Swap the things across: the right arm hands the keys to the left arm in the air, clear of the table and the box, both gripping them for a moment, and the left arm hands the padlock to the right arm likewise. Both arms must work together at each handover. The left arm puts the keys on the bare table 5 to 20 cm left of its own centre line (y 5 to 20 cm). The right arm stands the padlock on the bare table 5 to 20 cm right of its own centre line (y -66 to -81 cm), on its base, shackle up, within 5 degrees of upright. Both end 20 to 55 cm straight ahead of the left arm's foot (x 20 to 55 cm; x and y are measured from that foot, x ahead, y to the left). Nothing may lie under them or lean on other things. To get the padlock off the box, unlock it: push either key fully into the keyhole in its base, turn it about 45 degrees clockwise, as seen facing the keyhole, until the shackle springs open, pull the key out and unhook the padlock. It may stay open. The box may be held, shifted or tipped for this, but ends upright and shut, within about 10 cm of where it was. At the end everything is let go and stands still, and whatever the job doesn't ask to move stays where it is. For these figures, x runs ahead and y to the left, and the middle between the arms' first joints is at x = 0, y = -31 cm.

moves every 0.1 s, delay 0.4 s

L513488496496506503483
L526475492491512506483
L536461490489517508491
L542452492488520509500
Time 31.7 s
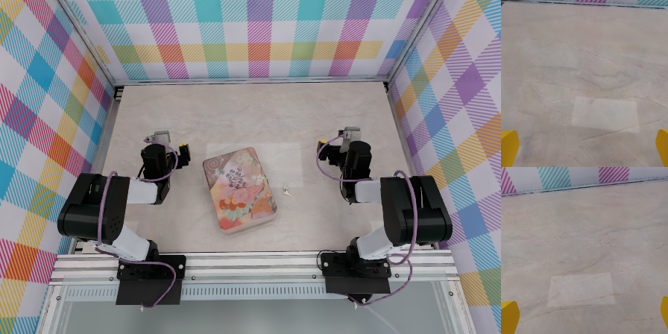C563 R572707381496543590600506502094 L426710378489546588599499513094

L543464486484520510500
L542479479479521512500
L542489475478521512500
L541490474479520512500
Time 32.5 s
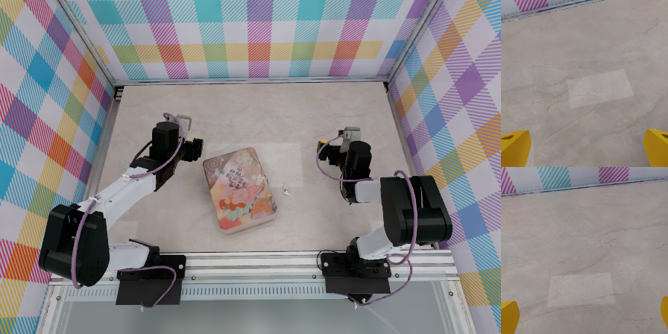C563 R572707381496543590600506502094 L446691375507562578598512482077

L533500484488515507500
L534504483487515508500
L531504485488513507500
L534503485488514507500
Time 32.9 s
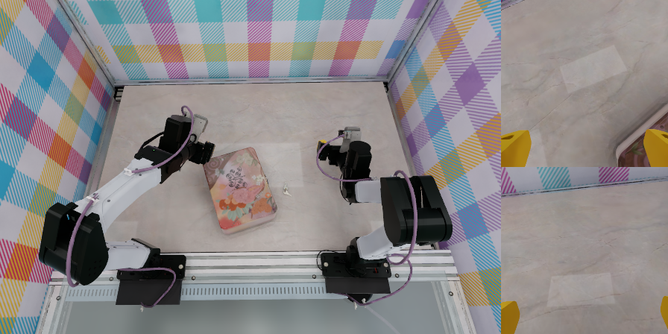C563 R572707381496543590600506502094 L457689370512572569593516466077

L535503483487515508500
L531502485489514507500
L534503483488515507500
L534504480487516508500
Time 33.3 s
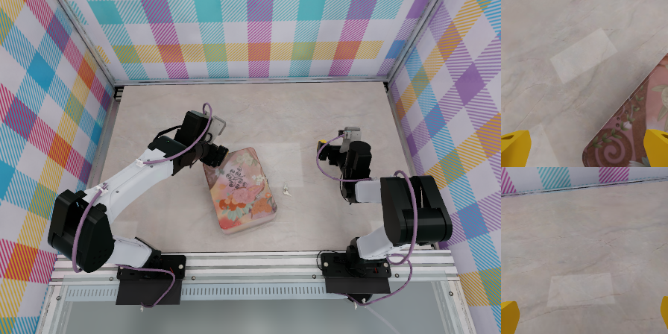C563 R572707381496543590600506502094 L467689367516579559586518452077

L531503483488514507500
L533504481487515508500
L533506479486515509500
L529505482488513508500
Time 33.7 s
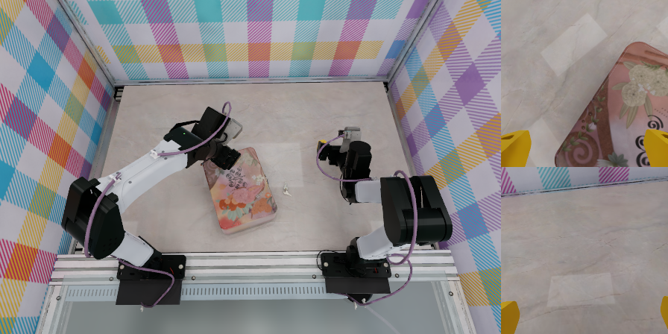C563 R572707381496543590600506502094 L478690364518585549578518440077

L531506479487515508500
L531506477485516509500
L527505480487514508500
L528506477486515508500
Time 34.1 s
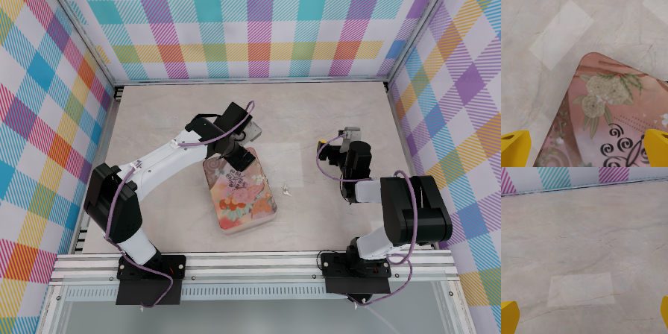C563 R572707381496543590600506502094 L490690361519591538567516428077

L523507475486514509500
L524506478486514509500
L515506480488511508500
L509506480489509508500
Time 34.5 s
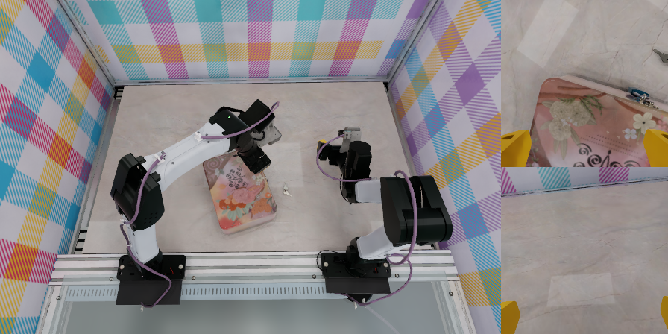C563 R572707381496543590600506502094 L501691359518594527556513419077

L505506480489508508500
L508505482490508507500
L509506482490508506500
L506507482491507506500
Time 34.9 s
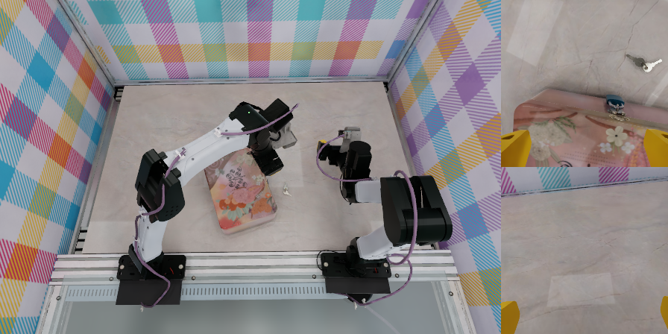C563 R572707381496543590600506502094 L510692357516597519547509412077

L504506483491507506500
L503505484492506506500
L504505484492506505500
L503506484492506505500
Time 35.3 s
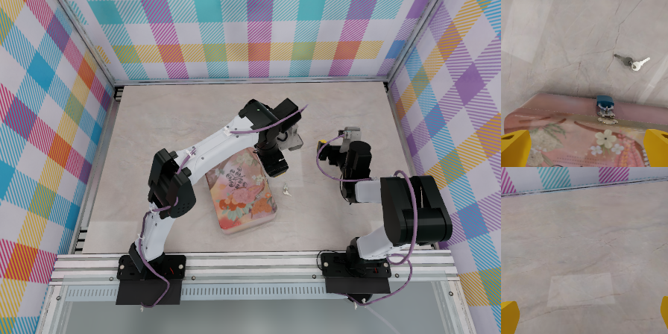C563 R572707381496543590600506502094 L514692355514598513542506409077

L500506485492505505500
L498506486493504505500
L496505487494503504500
L496505487494503504500
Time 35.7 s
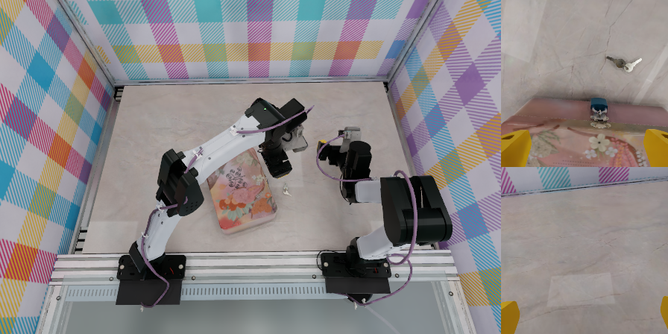C563 R572707381496543590600506502094 L516692354513599510538505408077

L497504488495502503500
L498504488495502503500
L498504490495502503500
L499504493497502502500
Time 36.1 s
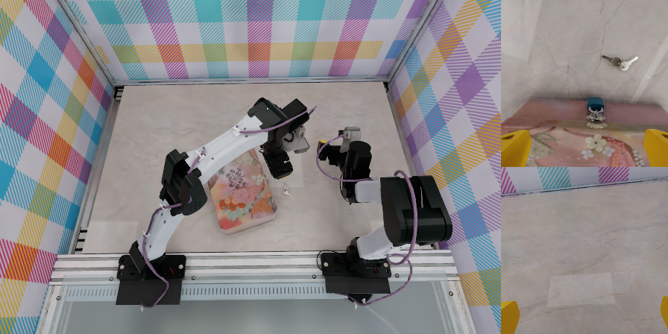C563 R572707381496543590600506502094 L517693353512599508536504407077

L499502497
L498501499
hold
hold
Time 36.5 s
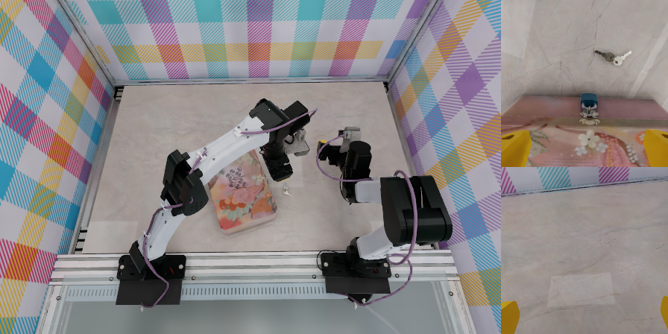C563 R572707381496543590600506502094 L517693351510599505535501406077

hold
L500515500499500504500
L501530500498500507500
L501535500497500508500
L501543501497500510500
L501544503498500510500
L501536504500500509500
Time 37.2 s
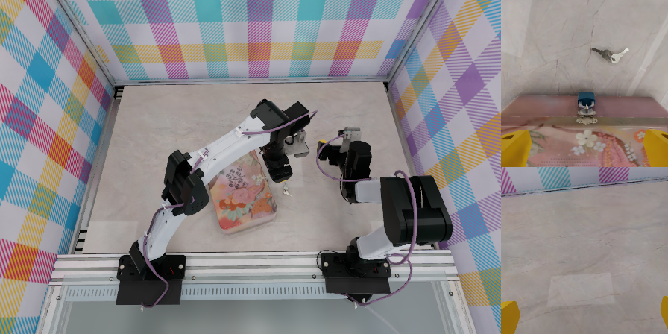C563 R572707381496543590600506502094 L517695350509600503534500406077

L502536506501500509500
L503535508502500509500
L502528509503500507500
L492522502501501510500
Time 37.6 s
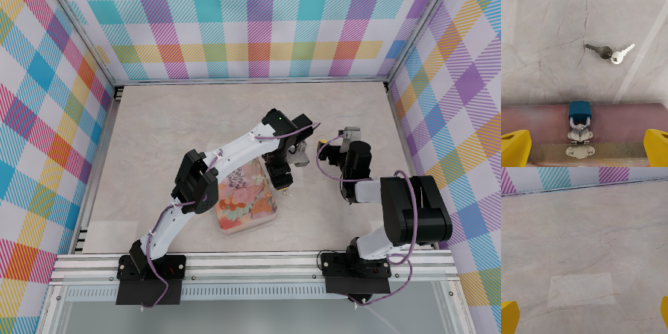C563 R572707381496543590600506502094 L517708349499600496533496406077

L483513497501503513500
L477505492501507515500
L472502488500510517500
L467502484499514519500
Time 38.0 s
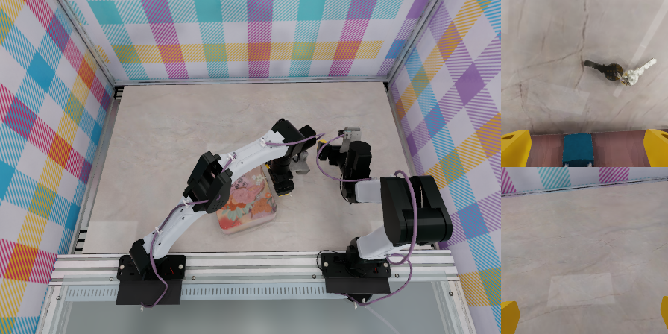C563 R572707381496543590600506502094 L518720349492599493532496405077

L463500482499516520500
L462495485500516519500
L466488490502515516500
L472481495503513512500
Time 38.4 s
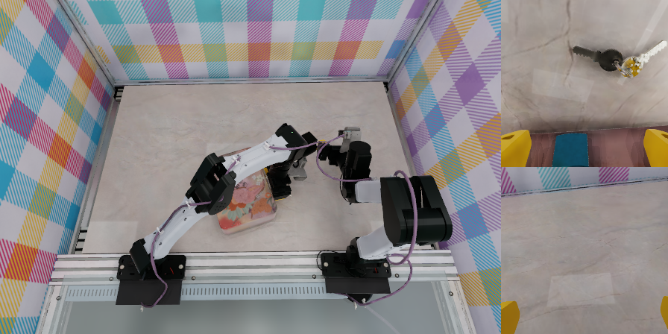C563 R572707381496543590600506502094 L515722346482598492526497404077

L477481499503509509500
L480481501503508508500
L481480501503508508500
L480480500504508508500
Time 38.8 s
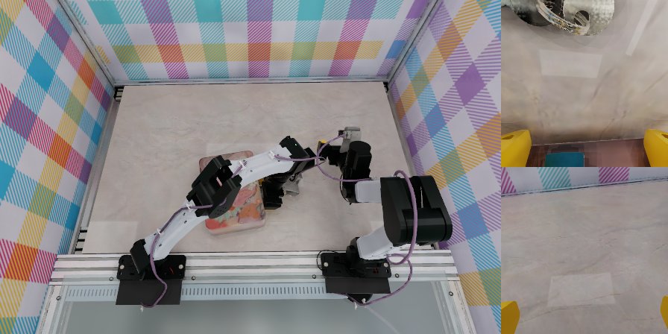C563 R572707381496543590600506502094 L507727339466594492513496401077

L479480499504508509500
L479480499503508508500
L481480500504508508500
L483480501504506506500
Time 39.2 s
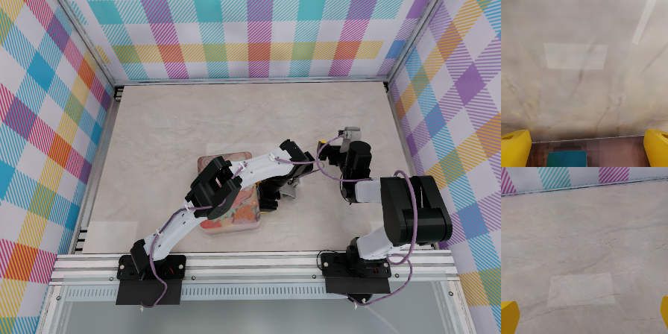C563 R572707381496543590600506502094 L504727338461592494507496400077

L487481503504505505500
L490481505504504504500
L491481506504503503500
L491481506504503503500
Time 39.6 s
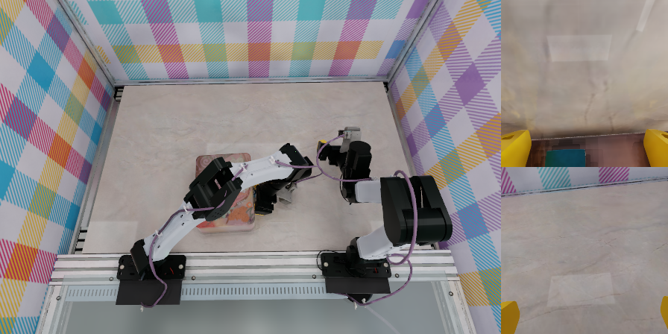C563 R572707381496543590600506502094 L501727336456590496502496400077

L491480506504503503500
L491482504504502503500
L492486502502501503500
L493493500
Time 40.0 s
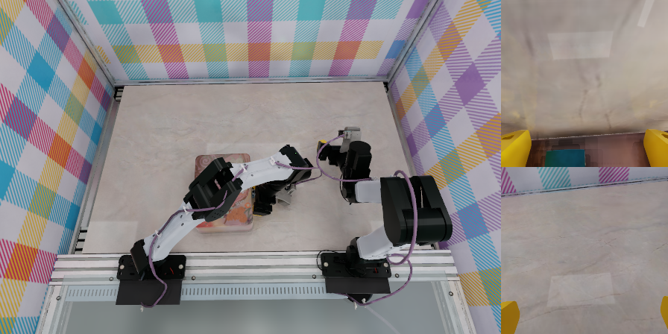C563 R572707381496543590600506502094 L500726336455589496500496400077

L495499499
L497502499
L499502499
L499503499
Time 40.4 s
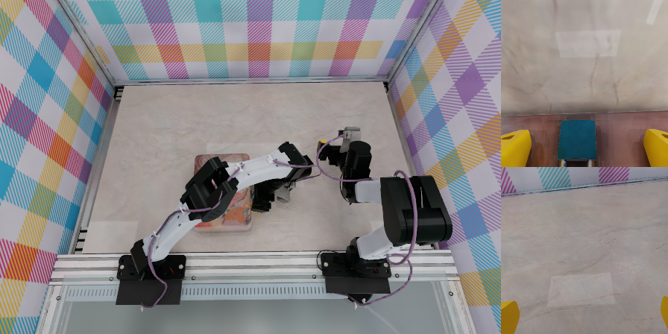C563 R572707381496543590600506502094 L499722337454589501498500400077

L499503499
L500503499
L500503499
L499503499
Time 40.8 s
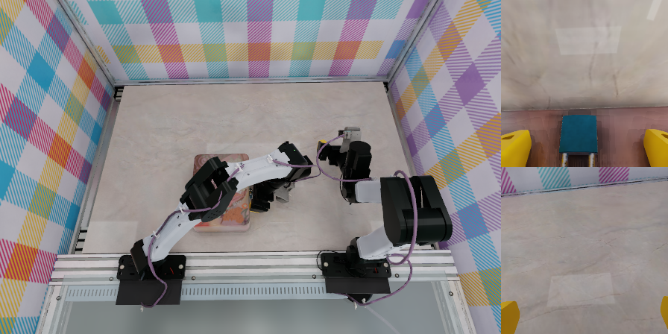C563 R572707381496543590600506502094 L498721337453588501498500400077

L499503499
L500502499
L500502499
L500502500500499500460
L499502502500497499460
L500501503500497499473
L502501504501496498493
L502501505501495497500
L502500506501494497500
L502500506501494497500
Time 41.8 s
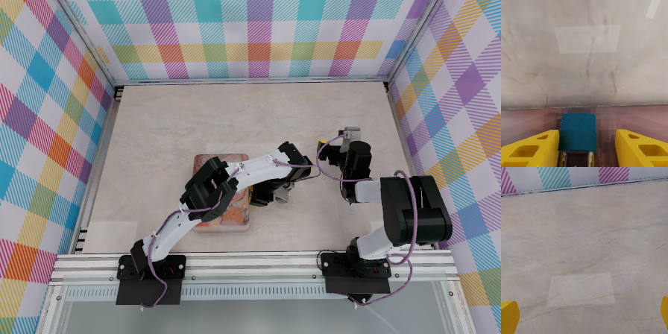C563 R572707381496543590600506502094 L498721337452588501498499400036

L502500506501495497500
L503500505500496497500
L503500504500497497500
L503500504500497497500
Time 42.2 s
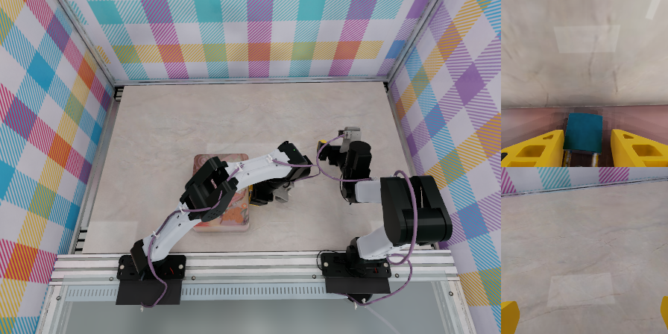C563 R572707381496543590600506502094 L497721337452588500500500400032

L504500504500497497500
L504500504500497497500
L504500503
L503502501
L503502499
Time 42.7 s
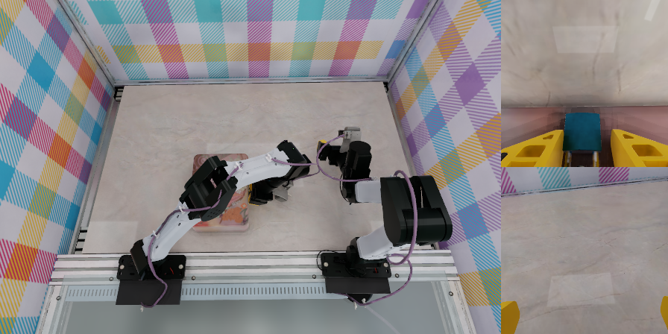C563 R572707381496543590600506502094 L497721338452588499501500400032

L503502499
L503502499
L503502500
L503502500
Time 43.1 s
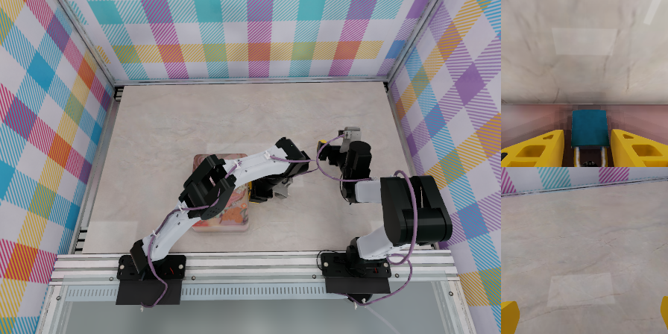C563 R572707381496543590600506502094 L497720339454589499504500400032

L502502500
L502502500
L501503500
L501503500
L501502500
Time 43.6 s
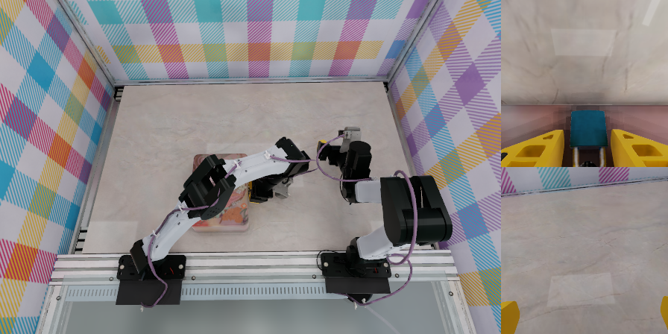C563 R572707381496543590600506502094 L497720339454589498504500400032

L501502501
L501502501
L501502501
hold
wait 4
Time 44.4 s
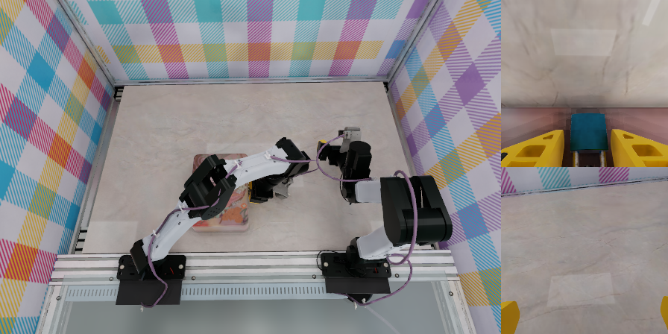C563 R572707381496543590600506502094 L497721339454589498504500400032

L500500500501501500468
L500499500501501500468
L499499500500500500477
L499500500500500500477
L499500500500500500477
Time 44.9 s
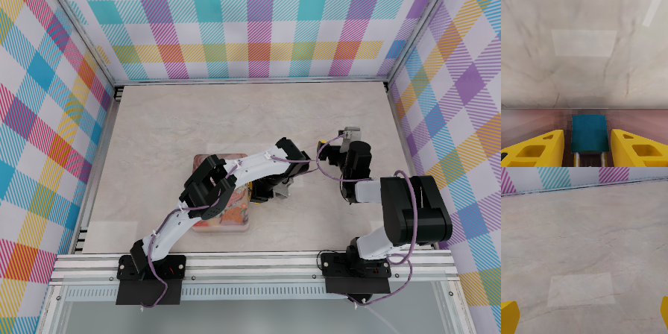C563 R572707381496543590600506502094 L498721339454589498504500400028

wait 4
R489502490498500500460 L498491499500500495490
R478504480496501499460 L496483499500500490490
R470505471494501499473 L496475499501500485490
R479501477496503499494 L499475502501501487490
R485501478496505499500 L499469505501501484490
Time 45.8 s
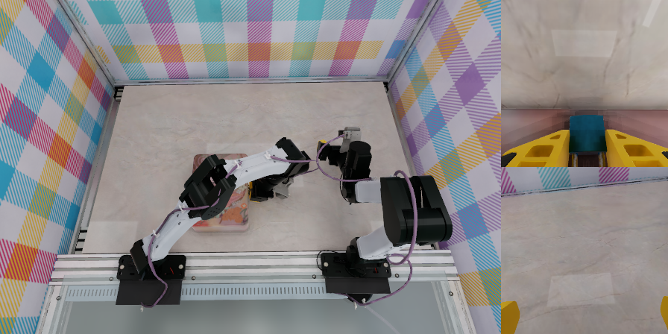C563 R572707381496543590600506502085 L498721339454589498504500400024

R484505474495507499500 L498466505501501483490
R477506468493506499500 L494461504501501481490
R485504475495506499500 L497464505502501484490
R490505476495508499500 L496465505502501484490
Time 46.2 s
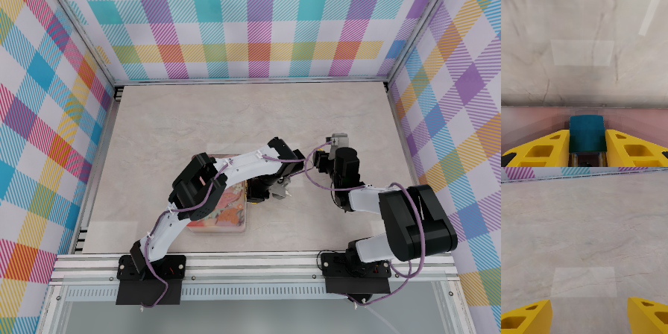C563 R562708375493546588600505506050 L496719337462592498504500400024

R488508473494508498500 L496467503502502483490
R480508468493507498500 L493466502502502481490
R488505476495507498500 L495468503502502484490
R491503478495509498500 L495467504503501483490
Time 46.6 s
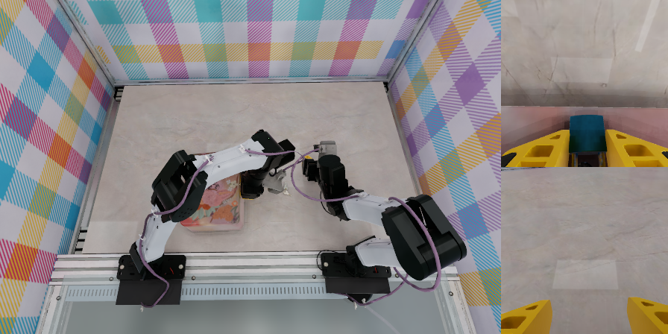C563 R552708367493550586600504506050 L493712338475597498505499400024

R488500478496510499500 L495469504503502481490
R477497474496508499500 L492467503502502479490
R485495483498508500500 L495469504503502483490
R489498482497509498500 L495469504503502482490
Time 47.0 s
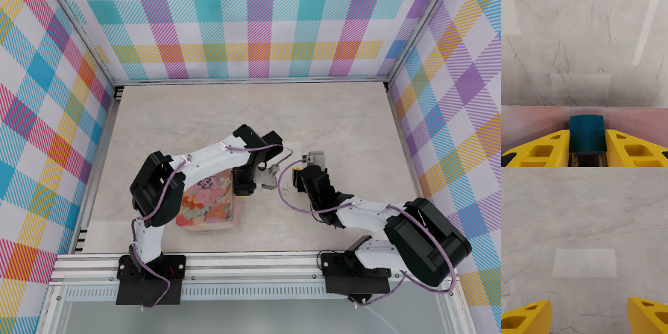C563 R544712357494557582600502506050 L490706338487599498506499400024

R489503479496509497500 L494472503503503481490
R480504472494508496500 L491469502503502478490
R488503480496507496500 L495471503504502482490
R499509491498509496500 L492469503504503479490
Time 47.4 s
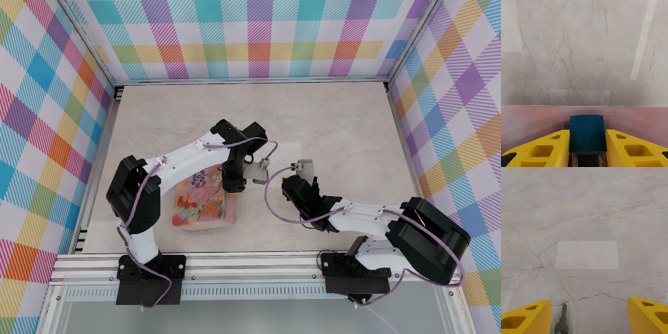C563 R536712350494560580600503505050 L486701338500600498506498400024

R506517497499508495500 L488468502504503475490
R506514500500507495500 L480465502504503470490
R503505502502505497500 L475461503505503468490
R501495503503504500500 L489469502506505475490
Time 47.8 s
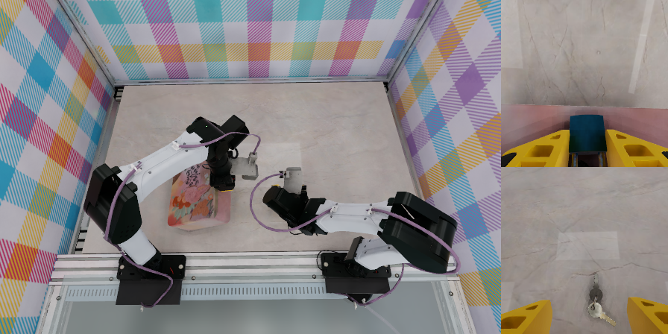C563 R527713342495565576600504504050 L481696337513599498507497400024

R500493504504503500500 L492474500505506477490
R500494504503503499500 L494478499505507478490
R500494504503502499500 L491477499505505477490
R500495503503502499500 L494479500506504482490
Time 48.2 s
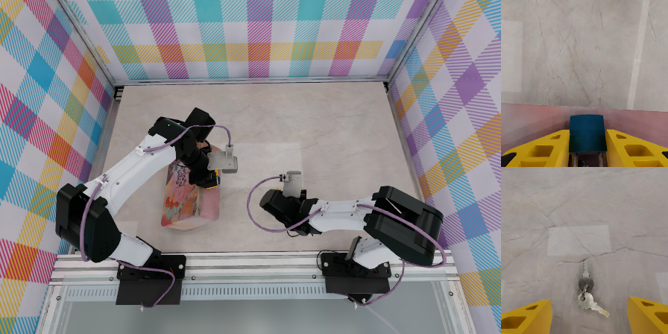C563 R529719341501567574600500500050 L471689338534594500510496401024

R502498501 L497481499506505484490
R502500500 L498482499506505486490
L495482499505504486490
L495483498505503487490
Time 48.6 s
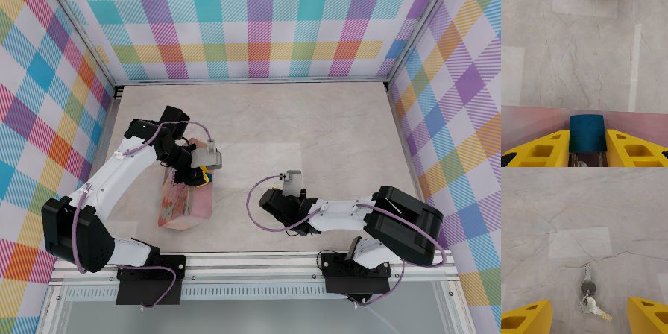C563 R528718342501566575600501498050 L466686338549587500509495401024

R502501499 L496484497505504488490
R502501499 L496485496504503488490
L496485495503503489490
L496486495503503490490
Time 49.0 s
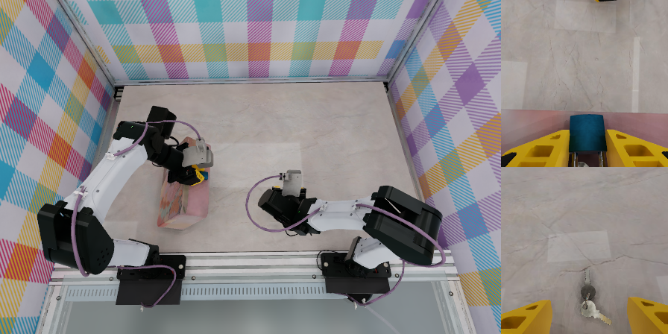C563 R528717343502564576600500497050 L463685339557582501507496400024

L499487494503503492490
L502488494503503493490
L504489494502502494490
L503489495502501495490
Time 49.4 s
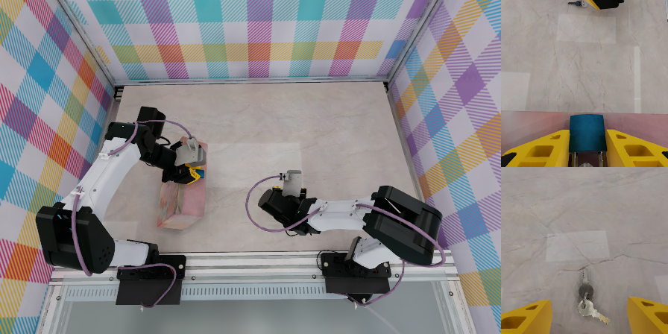C563 R529717342503565576600499497050 L460683339563578502507497400024

L503489495502501495490
L503489495502501495490
L503490496502501496490
L503491497501501496490
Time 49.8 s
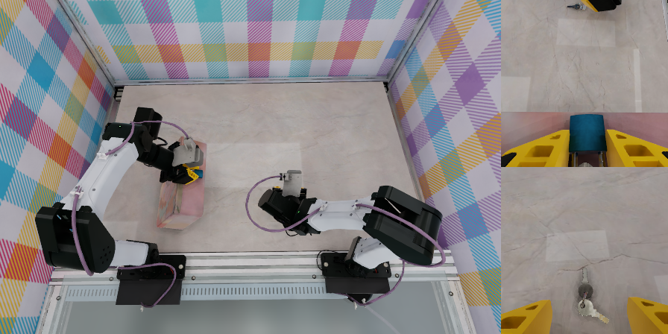C563 R529717342503565576600499497050 L460683339564576502505498400024

L504492499501501496490
L503494500501500497490
L502495502
L501496502
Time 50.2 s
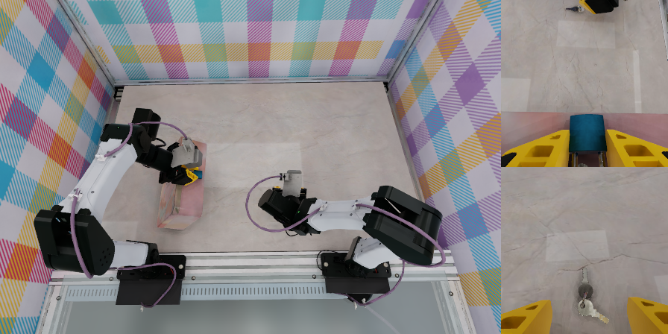C563 R529717342503565576600499497050 L460682338565576502505498400024

L501498503
L500498503
L500499503
L500499503
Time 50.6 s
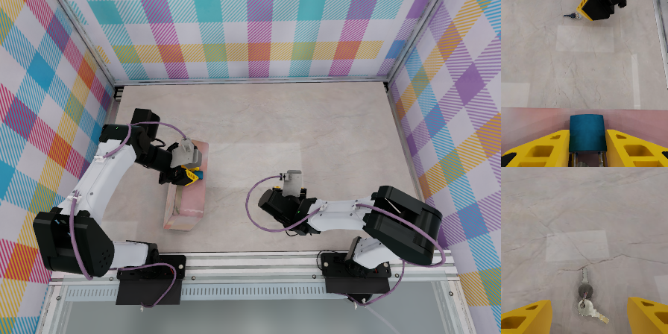C563 R529717342503565576600499497050 L460681337568574501504498400024

L500499503
L500499503
L500499503
L500499503
L500499503
L500499502
R499505505500499500478 L500499503
R499509510500497500478 L500499502
R498513512500497500488 L500499502
R499518511
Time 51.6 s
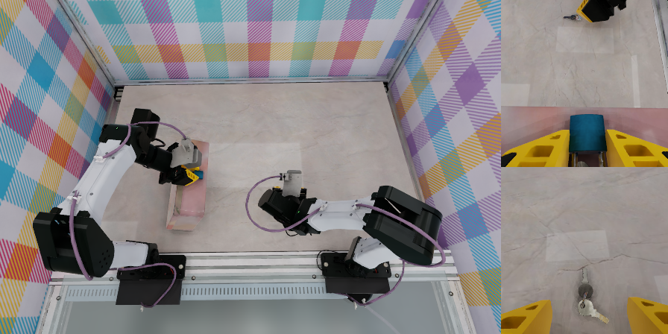C563 R529717342503565576600499497050 L461681337568573501504498400024

R498515507
R498514505
R499512504
R500514503
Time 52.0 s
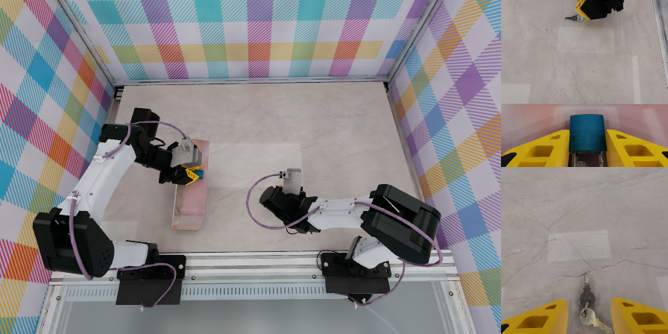C563 R529719344502565576600500498028 L461680337568573502504498400024

R501515502
R501514503
R502514503
R502511502
